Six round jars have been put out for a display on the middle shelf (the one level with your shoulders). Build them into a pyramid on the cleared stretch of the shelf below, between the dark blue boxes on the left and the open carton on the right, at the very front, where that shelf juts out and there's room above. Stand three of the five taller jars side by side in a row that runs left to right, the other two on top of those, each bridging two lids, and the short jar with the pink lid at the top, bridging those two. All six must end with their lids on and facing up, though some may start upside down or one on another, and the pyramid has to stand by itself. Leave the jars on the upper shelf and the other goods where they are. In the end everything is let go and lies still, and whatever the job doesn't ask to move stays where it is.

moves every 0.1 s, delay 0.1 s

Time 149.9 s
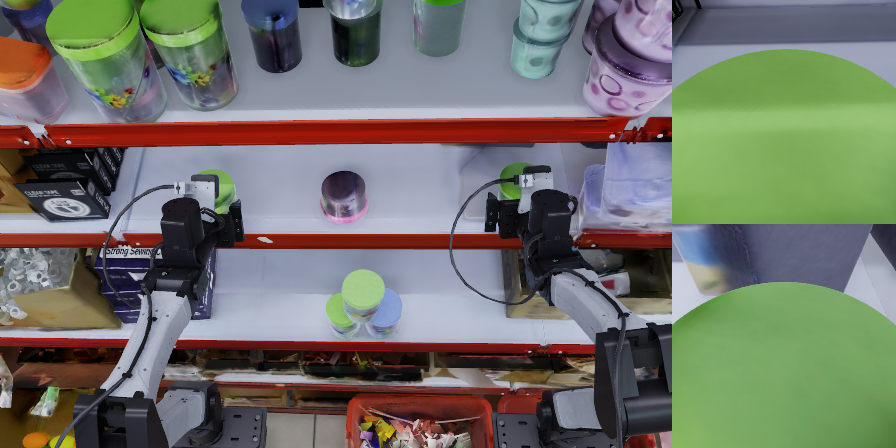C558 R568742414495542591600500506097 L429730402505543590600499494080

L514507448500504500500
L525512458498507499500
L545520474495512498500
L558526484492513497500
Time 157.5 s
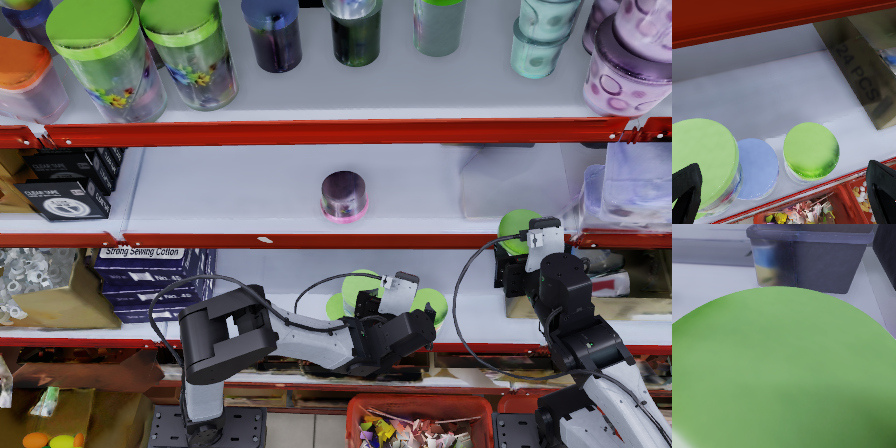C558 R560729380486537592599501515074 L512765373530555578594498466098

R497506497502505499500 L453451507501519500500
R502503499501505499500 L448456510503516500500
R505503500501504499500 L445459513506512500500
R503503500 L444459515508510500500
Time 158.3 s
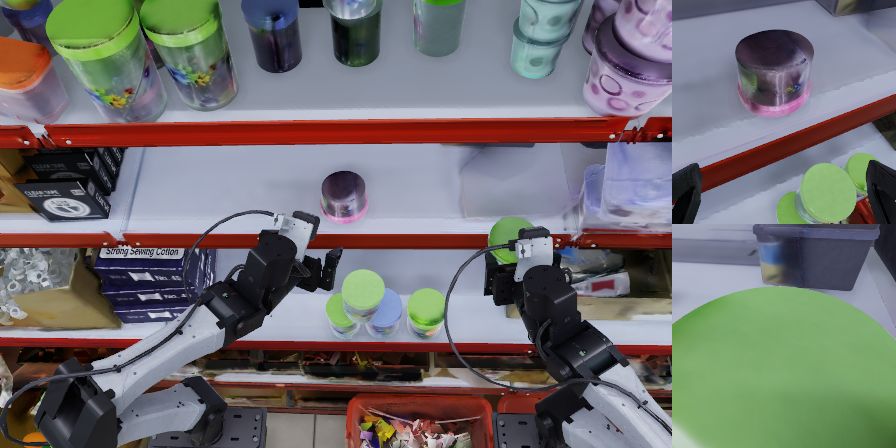C558 R557730378488535593599500513074 L473735387539547579590496458098

L506483518506508502500
L512481517506507500500
L512481511505506499500
L509482507505505499500
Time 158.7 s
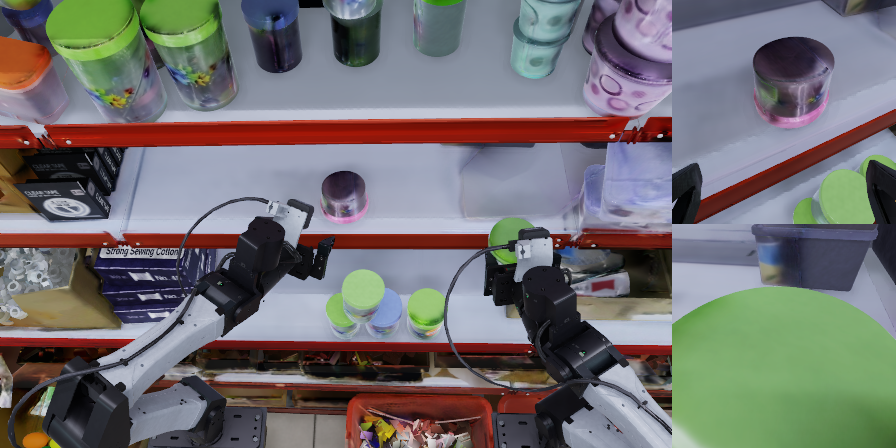C558 R558730378489535593599500512074 L472735392540547578589499455098

L507482505505504499500
L505482504505503499500
L505482504505503499500
L505483504505502499500
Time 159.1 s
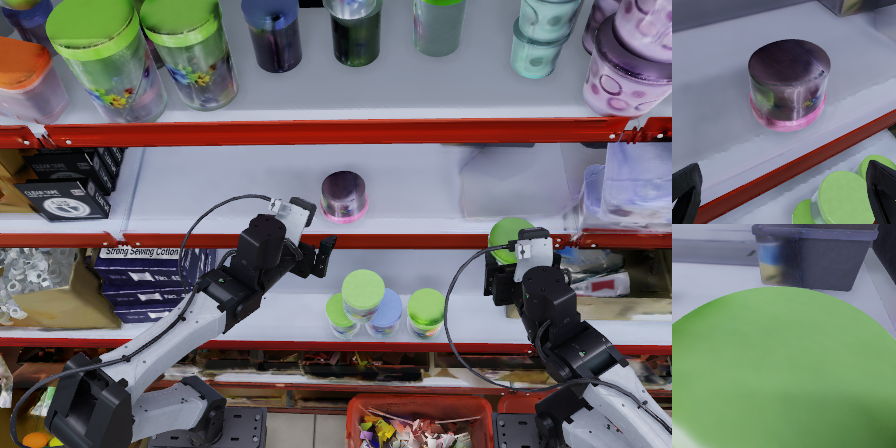C558 R558730378489535593599500512074 L473734393542547578588499453098

L504486503504502499500
L502492502503501499500
L501496501
hold
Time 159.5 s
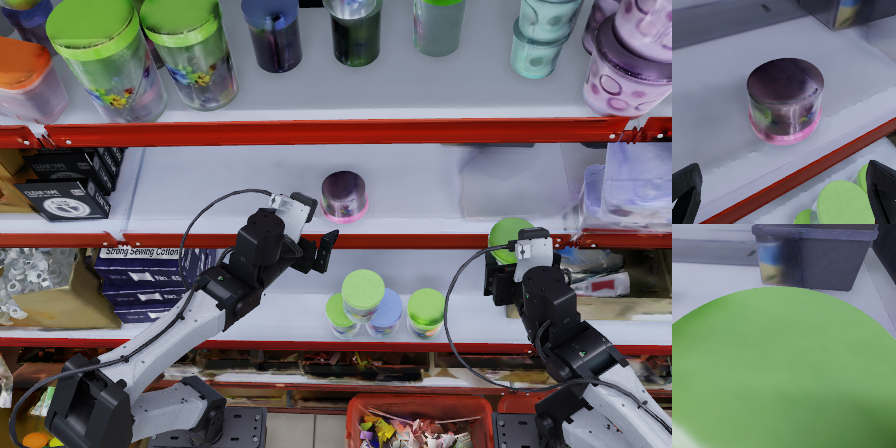C558 R558730378489535593599500512074 L474731393544544579587500452098

hold
hold
R492505500499496499500 L502503504498500501500
R485511500498491499500 L504506508496500502500
R466525500495480497500 L509513518492500504500
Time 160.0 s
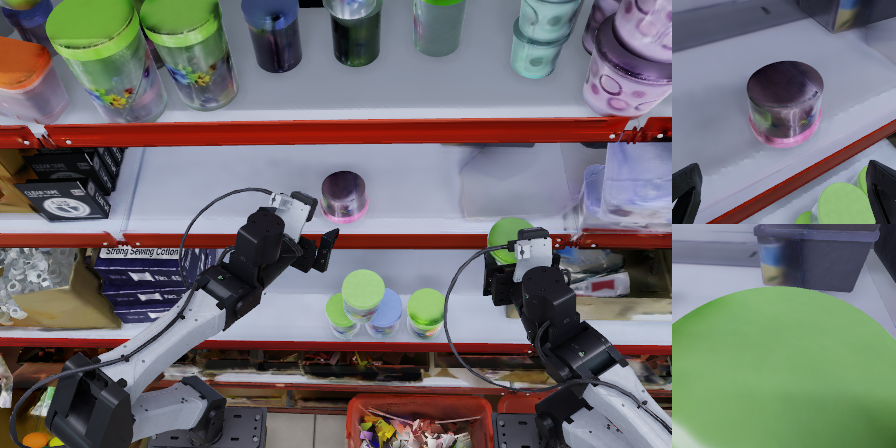C558 R557730379488534593599500513074 L474730394544544579587500451098

R449538499493469495500 L513520525488500506500
R436550498492460493500 L518524533486500507500
R430557495492455493500 L520523536486501507500
R434565494494455495500 L520520536489501505500
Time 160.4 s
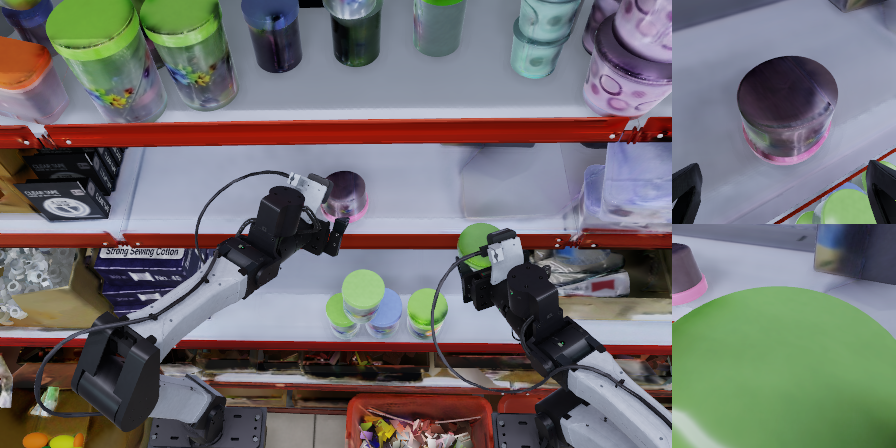C558 R543741381465537586593499538074 L479736404540556573588500452098

R441570494495456496500 L519517534491500504500
R453576494495460497500 L516514528494500503500
R461577496496464498500 L513512523496500502500
R470572496497472499500 L508510515497500501500
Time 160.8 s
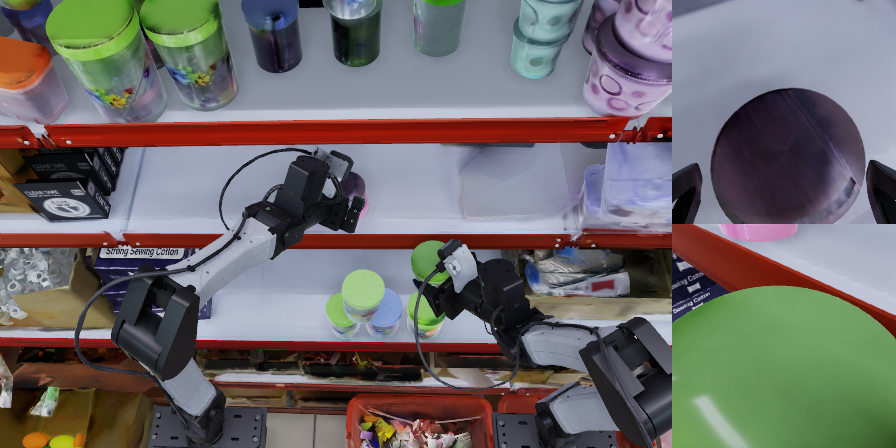C558 R525763384436540566571499570074 L486740416538563568588500452098

R475567496496478499500 L505509509497500501500
R481549501498485500500 L502507504
R484536506500490501500 L501506501
R488525506501493501500 L500507499
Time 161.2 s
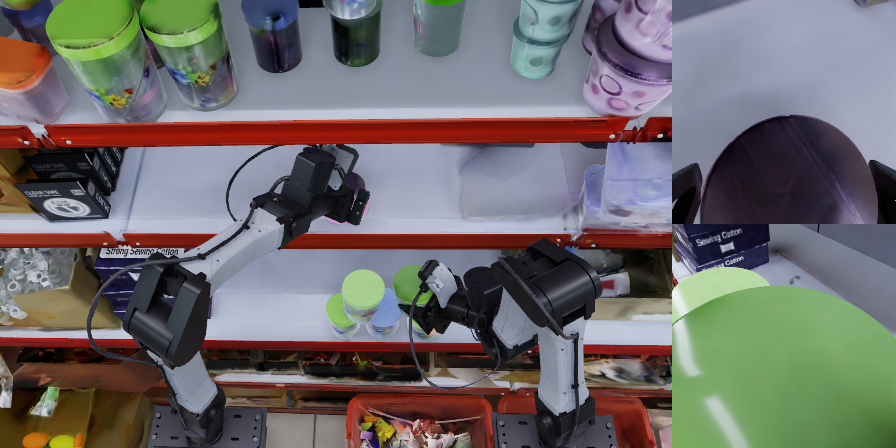C558 R518785383425544550557502582074 L488741419538563568587500452098

R490522505501495501500 L499508499497500502500
R492517504501496501500 L499509499497500502500
R493516504500496500500 L499508499
R493512502500496500500 L500507499
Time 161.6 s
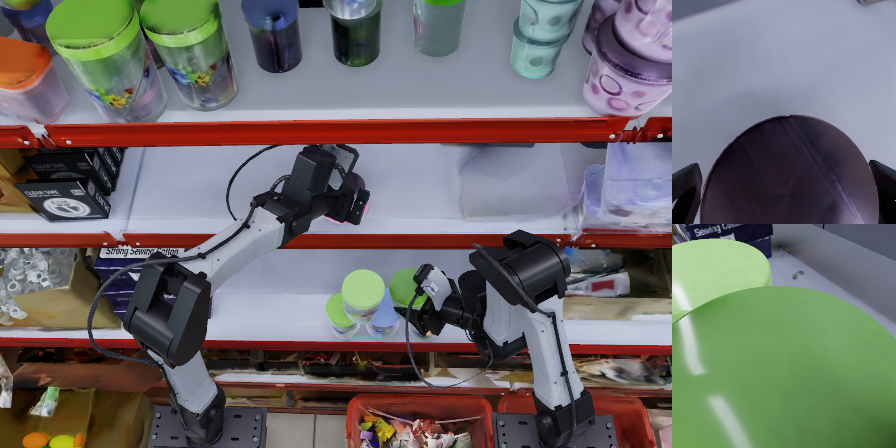C558 R516792385424543549555502583074 L488741419537564567587500452098

R493507502501496501500 L500504499
R494504501501496501500
R494503500501496501500
R494502500501496501500
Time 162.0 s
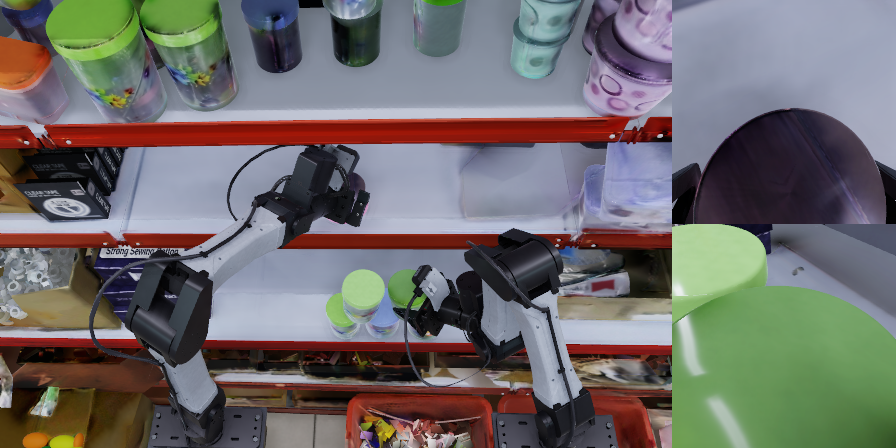C558 R516794386424543549555502583074 L488742419537566566587500452098

R495502499500497500500
R495502499500497500500
R496502499500497500500
R498503499
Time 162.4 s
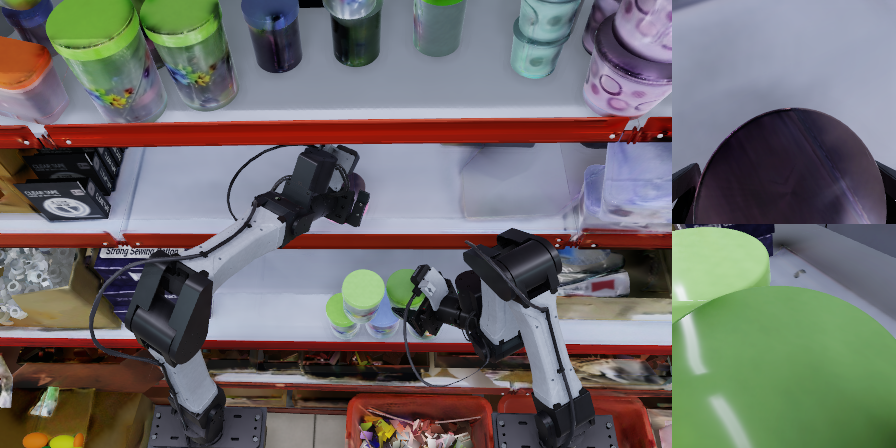C558 R515794386423542548554501584074 L488742419537566566587500452098

R499503499
R500502499
hold
hold
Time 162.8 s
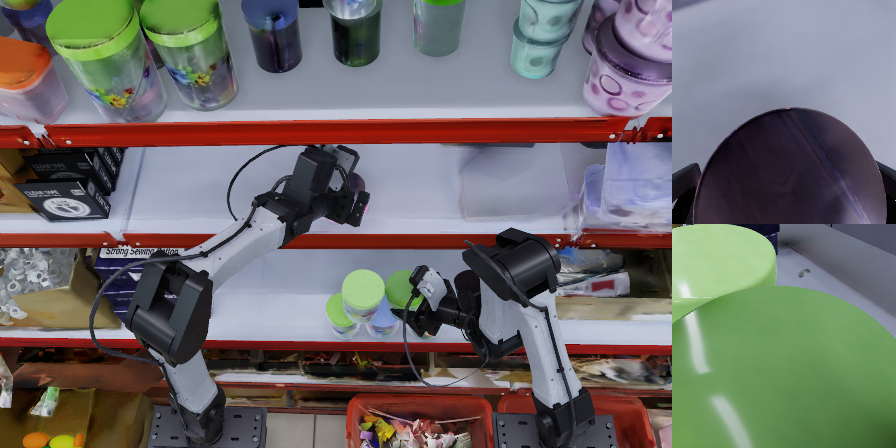C558 R514795386423542547552501585074 L488743419537566566587500452098

L500500500500500500494
L500500500500500500494
L500500500500500500488
L500500500500500500488
L500500500500500500488
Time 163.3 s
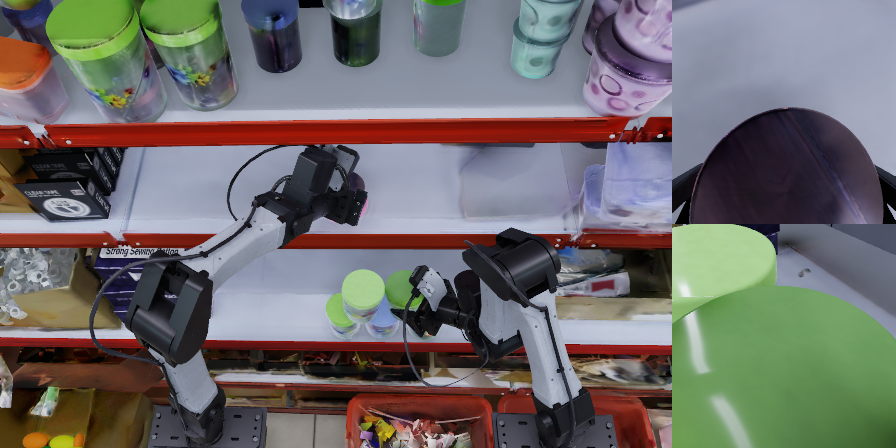C558 R514795386423543547552502585074 L488743419537566566587500452086

L500500500500500500488
L500500500500500500494
L500500500500500500494
L500500500500500500494
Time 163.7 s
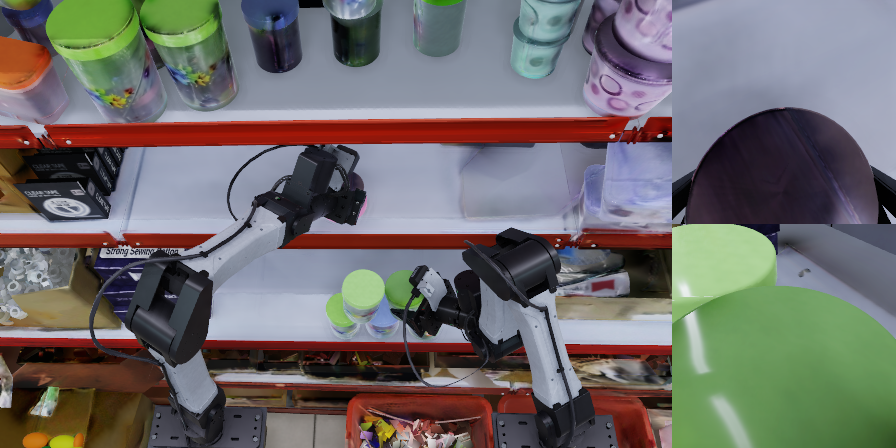C558 R514795386423543547552502585074 L488743419537566566587500452083

L500500500500500500504
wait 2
L499499499
L498498497
R501500501500500500524 L498495496502500499500
R501500500500500500524 L497492495503500499500
R501500500500500500514 L496485491507500497500
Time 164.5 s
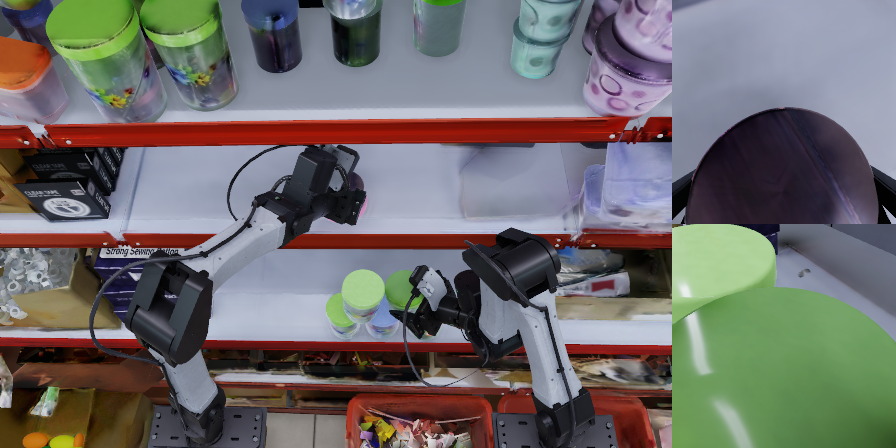C558 R514795386423542547552501585090 L488743419537566566587500452083

L495478489511500495500
R502499500 L490473480515500493500
R502499500 L486472473517500492500
R504497498 L480478461514500494500
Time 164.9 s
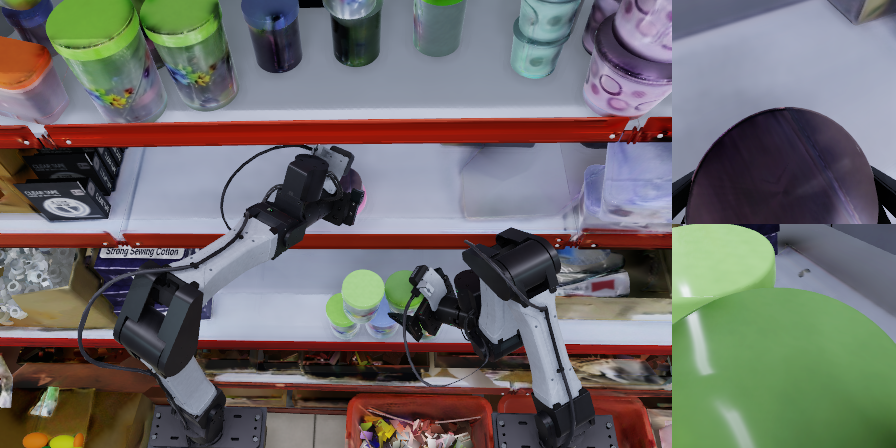C558 R514795386423543547552502585097 L486737417541555573587499451083

R506495497501500501500 L477484454511500496500
R512493494 L475488449510500497500
R517492491 L474490447510500497500
R522488487500500500500 L479496450508502505500
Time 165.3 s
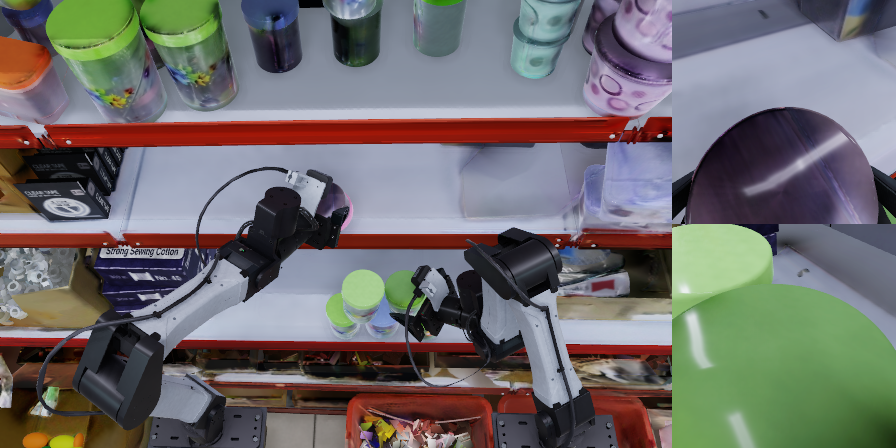C558 R516795385423543547553502585097 L479732403544543578587499451083

R524481486500501500500 L485501454507504512500
R525466487497504500500 L496508460507509526500
R527457487493506498500 L502513465507512536500
R522437490488505498500 L507513470510516543500
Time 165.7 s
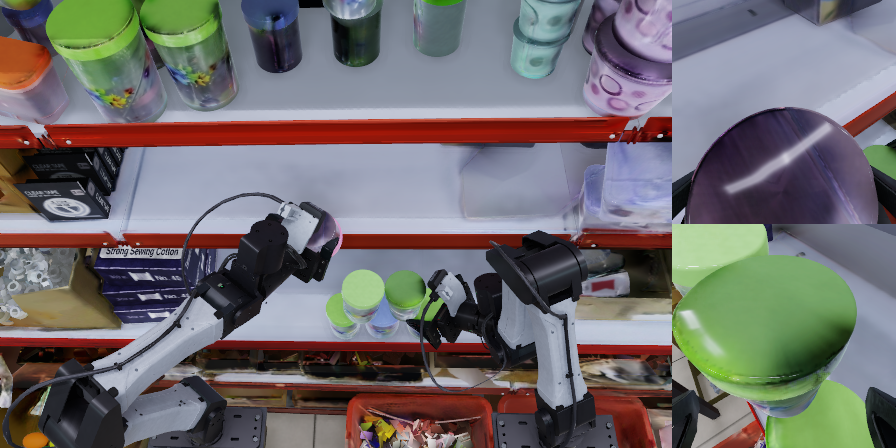C558 R525792379426550545556508582097 L476732388545547576581514444083

R516423495485503499500 L509504476514518546500
R504408500483498503500 L511498480517521547500
R494403504480494506500 L510502481517523549500
R487407500475491509500 L508504485517523549500
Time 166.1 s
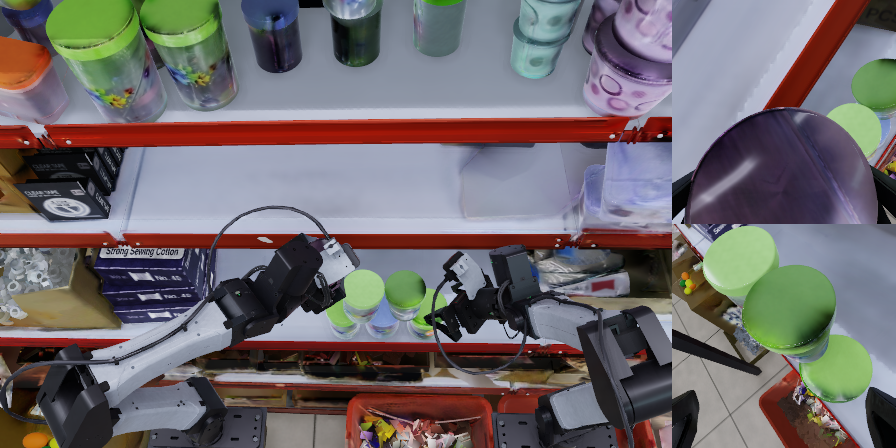C558 R532772372432568527561531573097 L481738376536561570549552430083

R483412496472490511500 L508503488517523549500
R481418495470491514500 L508501493517522548500
R481425494468493516500 L508500496517522548500
R479440497474496516500 L509499498518522548500
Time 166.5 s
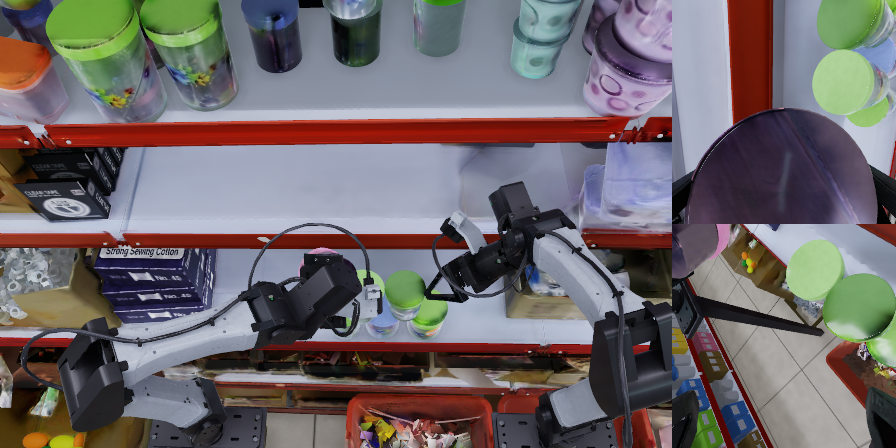C558 R528745368428569492553563557097 L485743371522568570495572431083

R477452500481498515500 L509499498518523548500
R476473499489499511500 L509500497517523549500
R475487498494499508500 L508500497517523550500
R475498495496500505500 L509499497517523550500
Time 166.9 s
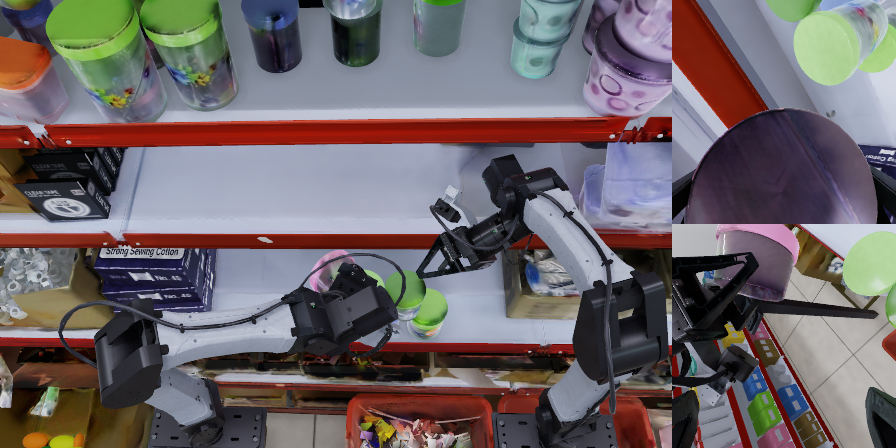C558 R522733368421557477545578543097 L489747368507566575442564449083

R477502496496501504500 L510497497518523550500
R484505494494501502500 L510495497517522547500
R489505492493501501500 L509495497517520544500
R493503494495501501500 L506493499514515534500
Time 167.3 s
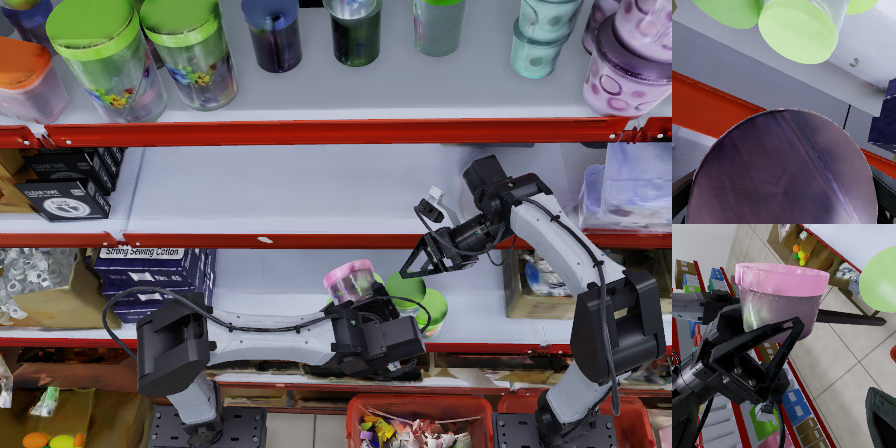C558 R516733368420555477542579544097 L493750366496556582408530475083

R496502494496501501500 L504492500512511526500
R498501494496500501500 L502490501509507515500
R498501494497500502500 L501490501507504508500
R498500495 L500491500506502505500
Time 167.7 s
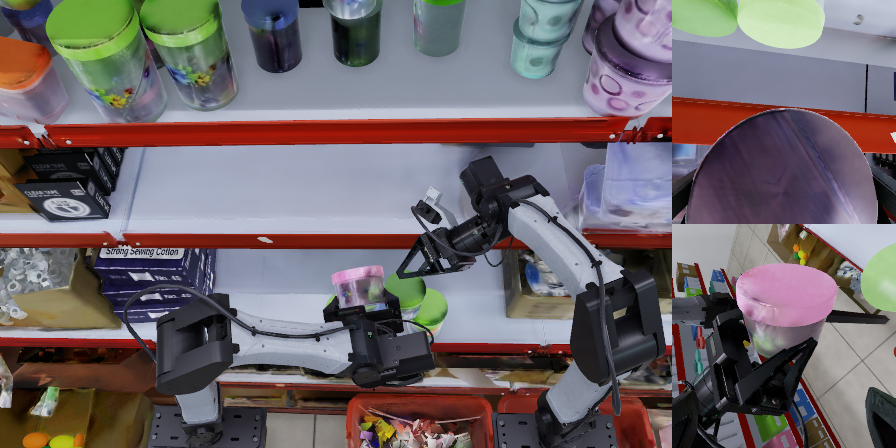C558 R515734368420555477543580542097 L494750365493549587401507488083

R498500495 L500492500505501503500
R498499496 L500493499505501502500
R498499497 L500494499504501501500
R499499498 L500495500504501501500
